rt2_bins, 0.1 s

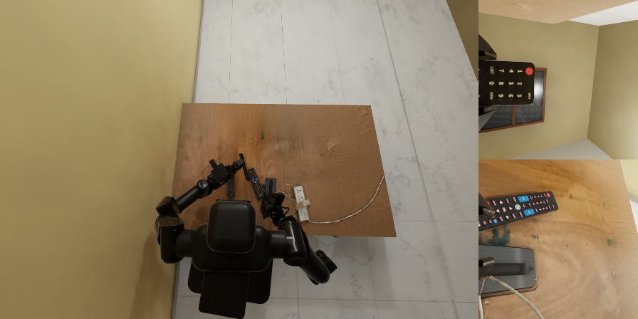R 271 -216 102, 75 17 -64, 2 -97 -23, 39. L 442 -33 257, 57 -80 17, -5 17 98, 44. Camera 66 -30 1509, 30 1 -95, 2 -100 -1

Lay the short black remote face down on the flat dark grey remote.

0 132 132 135 139 134 134 144 128 128 128 128 128 128 195
